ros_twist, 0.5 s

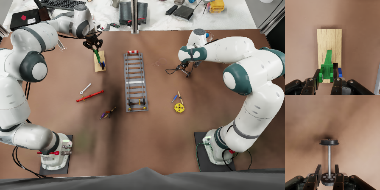R 537 -369 88, -1 -2 -100, -74 67 -1, 29. L 652 304 155, -1 1 -100, 15 -99 -1, 28. Camera -154 -9 1117, 41 -2 -91, -3 -100 2

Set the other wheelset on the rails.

right_twist: {linear: {x: 0.004, y: -0.005, z: -0.010}, angular: {x: 0.01, y: -0.01, z: -0.02}}
right_gripper: {position: 0.030}
left_twist: {linear: {x: 0.000, y: 0.000, z: 0.000}, angular: {x: 0.00, y: 0.00, z: 0.00}}
left_gripper: {position: 0.000}
